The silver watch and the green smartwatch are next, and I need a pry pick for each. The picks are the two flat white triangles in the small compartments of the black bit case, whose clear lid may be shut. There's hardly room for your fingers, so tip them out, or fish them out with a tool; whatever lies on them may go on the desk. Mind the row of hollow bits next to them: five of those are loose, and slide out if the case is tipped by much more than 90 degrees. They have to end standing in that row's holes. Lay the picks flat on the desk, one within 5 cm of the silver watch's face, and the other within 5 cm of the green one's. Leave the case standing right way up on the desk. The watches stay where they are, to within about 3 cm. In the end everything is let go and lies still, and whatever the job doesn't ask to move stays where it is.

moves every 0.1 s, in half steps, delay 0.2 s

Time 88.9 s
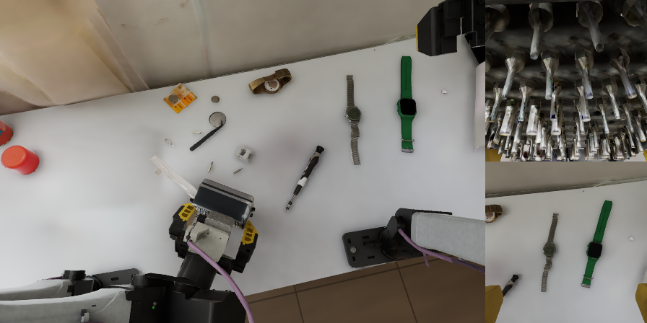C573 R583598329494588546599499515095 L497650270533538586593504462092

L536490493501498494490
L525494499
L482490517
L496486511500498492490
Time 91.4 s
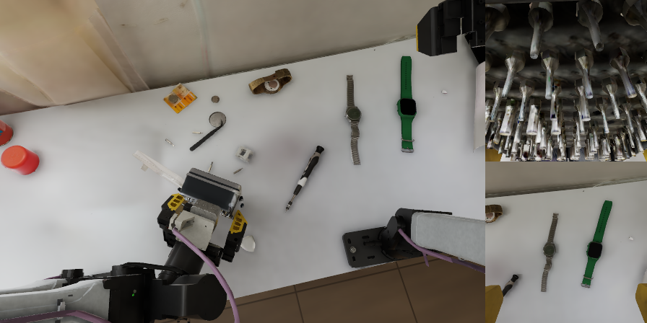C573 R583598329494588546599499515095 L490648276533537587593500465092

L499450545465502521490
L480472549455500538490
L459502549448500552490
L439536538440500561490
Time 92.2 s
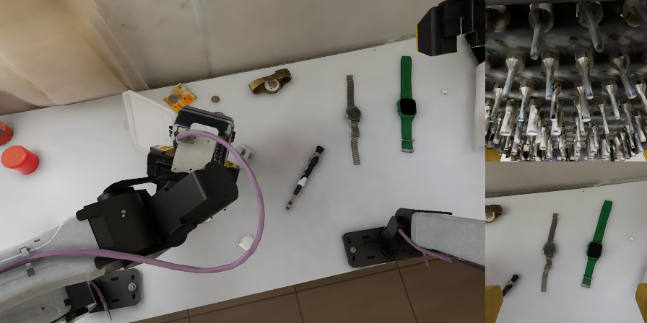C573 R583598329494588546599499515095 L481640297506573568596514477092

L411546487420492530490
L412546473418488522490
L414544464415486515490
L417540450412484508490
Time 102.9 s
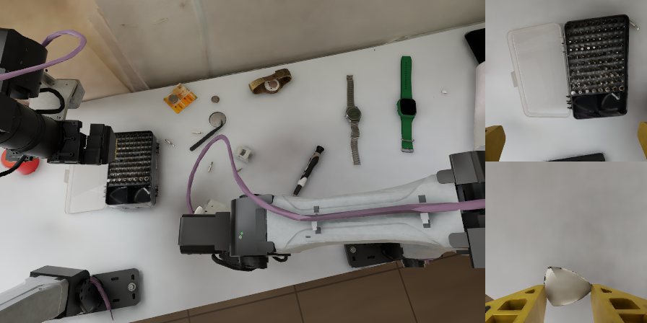C573 R507662259498600501546500589031 L433630294501599516600500497094

hold
R511488515
R522476531
R537470569500494500500
R547472596502484500500
R564490624502474498500
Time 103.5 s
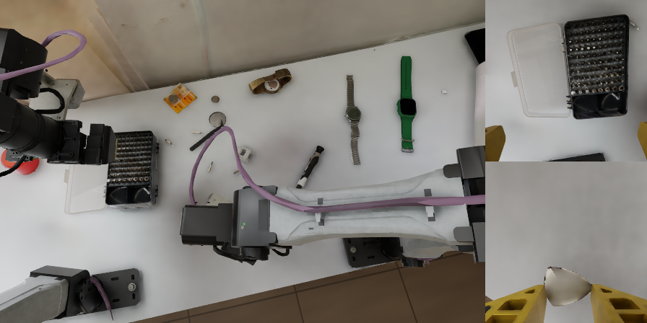C573 R509659264497600500548501588031 L433630294501599516600500497094

R576506633501464494500
R588516635502458490500
R587516631502452492500
R593514624501448494500
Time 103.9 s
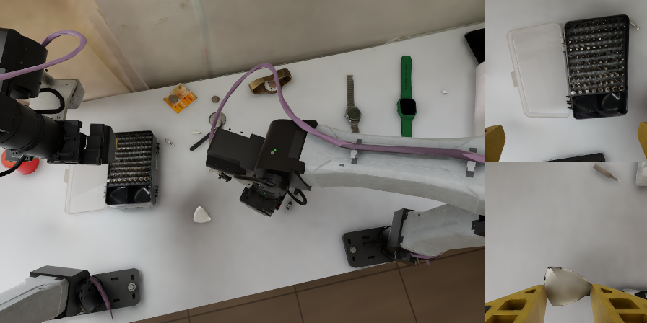C573 R518656288496600502545500589031 L433630294501599516600500497094

R597514621501446494500
R602514617501446494500
R602514615499446496500
R599516611499446496500
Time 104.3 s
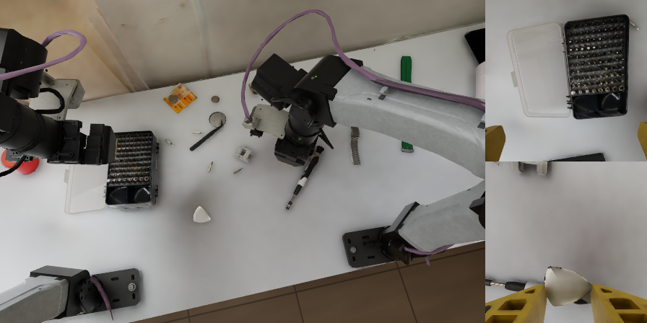C573 R534656310497600502532499595031 L433630294501599516600500497094

R599516604499448496500
R584532575499454496500
R569548553499460496500
R544568526496468497500
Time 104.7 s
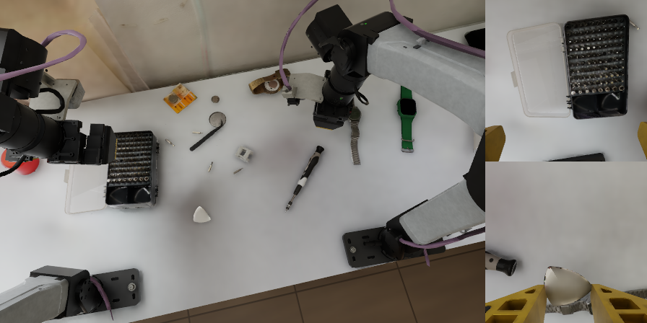C573 R552657329498600503517497599031 L433630294501599516600500497094

R525582509496476497500
R515576495495484497500
R511560494496488499500
R511542496498492500500
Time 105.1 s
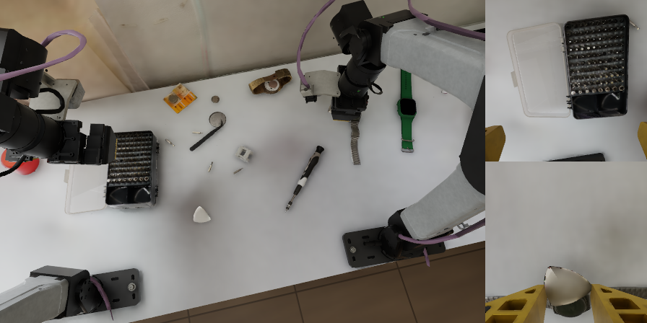C573 R558665332499600502506499600031 L433630294501599516600500497094

R513536495496494499500
R508532489494494499514
R505530487494496499510
R503528486494496499500
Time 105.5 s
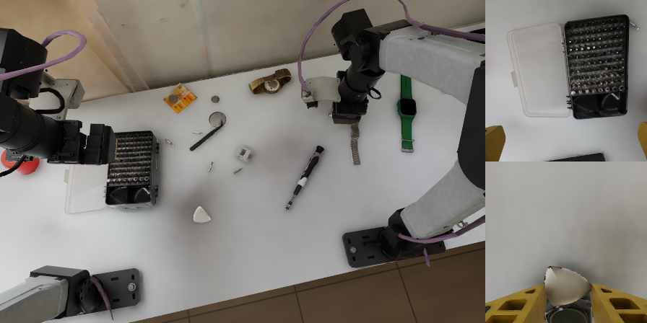C573 R560668333498600503505497600036 L433630294501599516600500497094

R503526484492496498500
R503524486492496498500
R503524486492496498500
R503522486494498499500
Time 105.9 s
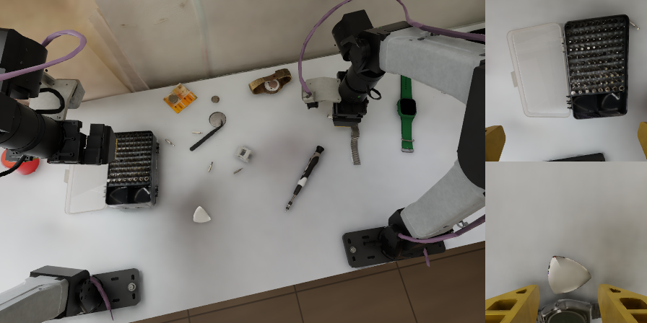C573 R560669333498600503504497600042 L433630294501599516600500497094

R502514490
R499506496
R498482498
R498462498
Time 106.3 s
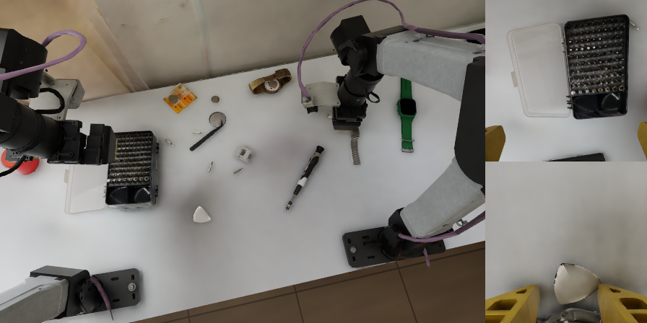C573 R560671332499600501503499600042 L433630294501599516600500497094

R487428495500498500509
R475398495502496500509
R430400481506494501505
R394420459504494503500
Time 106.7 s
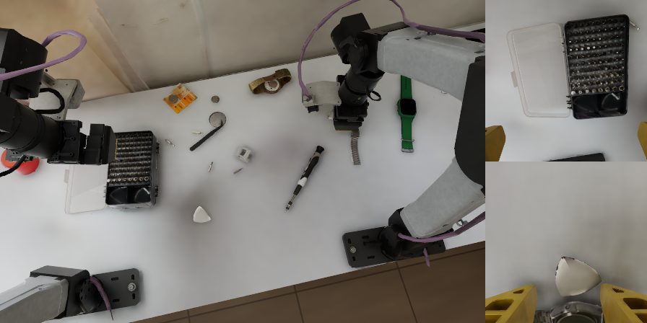C573 R560666332499600499502501600050 L433630294501599516600500497094

R369452432500494500500
R367470425498500500500
R368472425500504502500
R370474430502508502500
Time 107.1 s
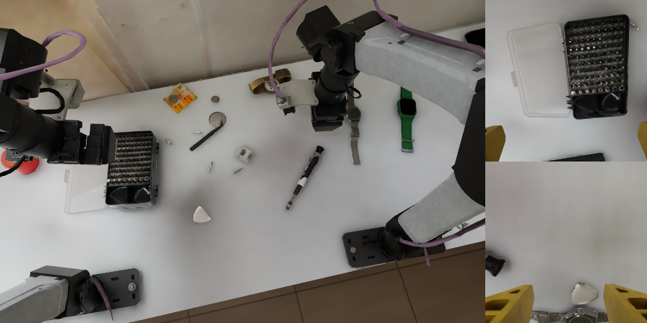C573 R540659323499600501491499600050 L433630294501599516600500497094

R373480424500508502500
R374486416498508500500
R378486409498508500500
R381484406500508500500
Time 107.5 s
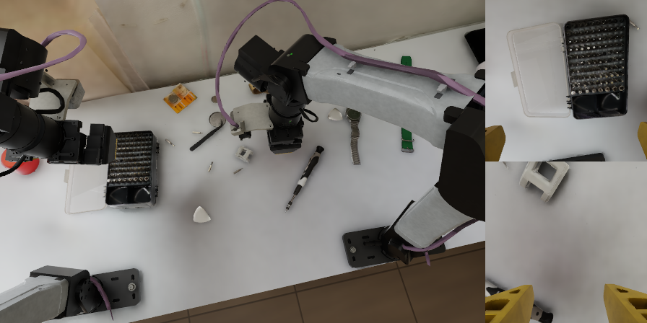C573 R518657310498600501485499599050 L433630294501599516600500497094

R386484400500508502500
R391484397500508502500
R398484393500508500500
R401486389498506500500
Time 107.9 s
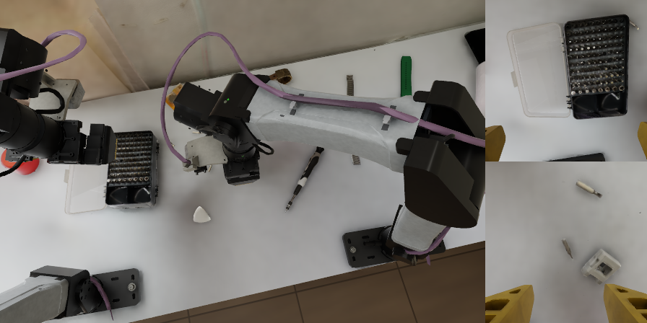C573 R498657294497600501481499598050 L433630294501599516600500497094

R422500404498508500500
R443514423498508500500
R473526455498510498500
R484530480500510500500
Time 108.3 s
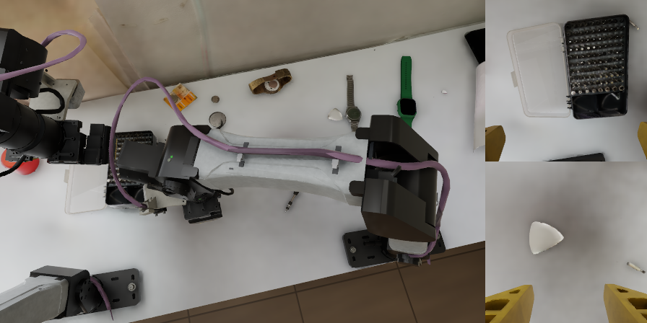C573 R484658277498600500478499597050 L433630294501599516600500497094

R484516497501510504500
R488506499501508504500
R490500500501506504500
R492500500502506502500
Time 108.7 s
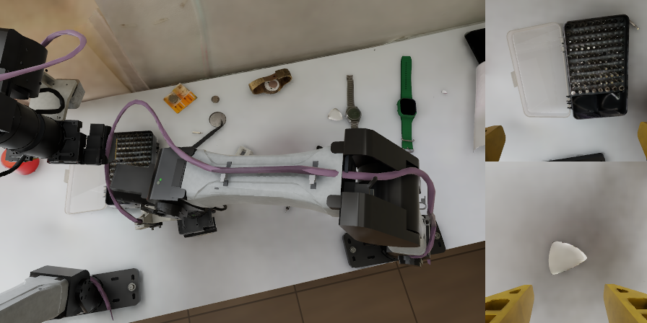C573 R483662274499600500480500598050 L433630294501599516600500497094

R492500498
R494500499
R494500501
R496498501
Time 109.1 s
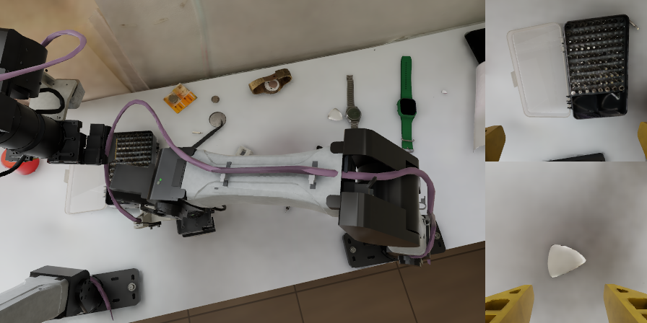C573 R482662274498600500482500598050 L433630294501599516600500497094

R496498501
R496496501
R498496502
R498496502
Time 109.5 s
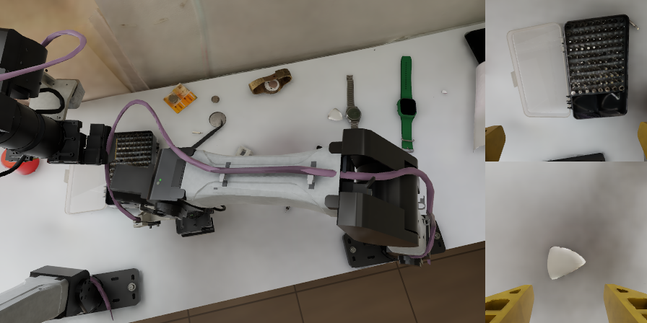C573 R482662274498600500483500599050 L433630294501599516600500497094

R498496502
R496496499
R496496499
R498498500
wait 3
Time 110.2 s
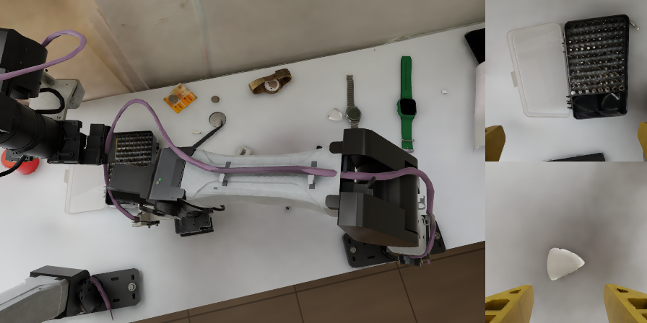C573 R482662275497600500483500599050 L433630294501599516600500497094

R500516498500496500500
R498532498
R499542496
R505552495498494498500
R505546495
R503538496
R503530496500496498495
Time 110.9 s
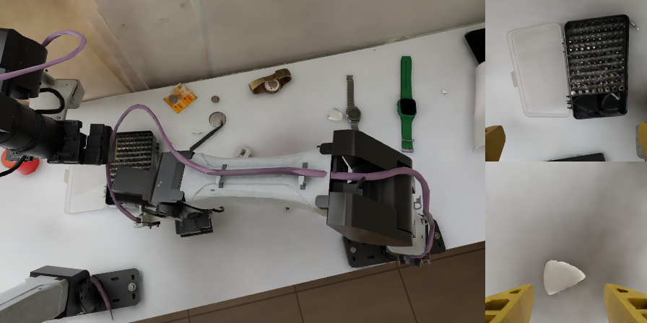C573 R481667275497600500483500599050 L433630294501599516600500497094

R509526496501496496495
R515526495499496494495
R520528494500496492500
R522532494498496489500
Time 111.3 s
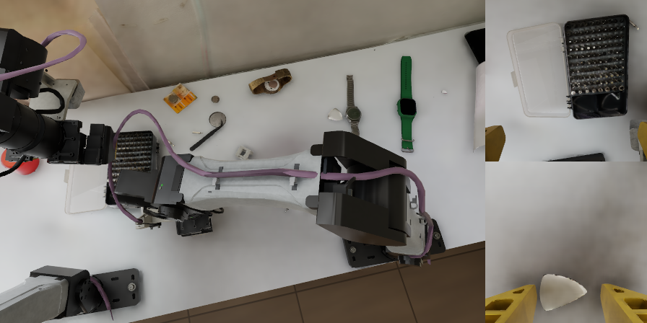C573 R481670275497600500483499598045 L433630294501599516600500497094

R524534493499496487500
R524532493498496489495
R524532493498496489495
R524532493498496489495
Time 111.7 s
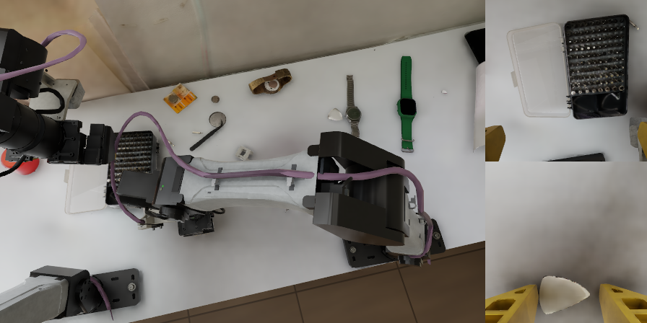C573 R481671275498600500483500598042 L433630294501599516600500497094

R524532493498496489500
R524532493498496489500
R524532493499496487500
R526532493499496487495
